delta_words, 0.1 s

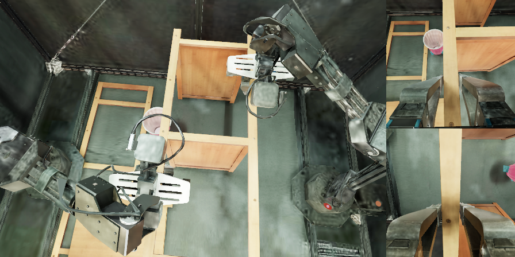R 157 553 330, 0 100 -7, -100 0 8, 21. L -69 554 132, 8 77 63, 99 -1 -11, 19. Camera 890, 1 93 38, 100 -1 0

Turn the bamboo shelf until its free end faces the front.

R down 3 away 2 cw 1 close 21 L right 0 tipaway 0 close 19
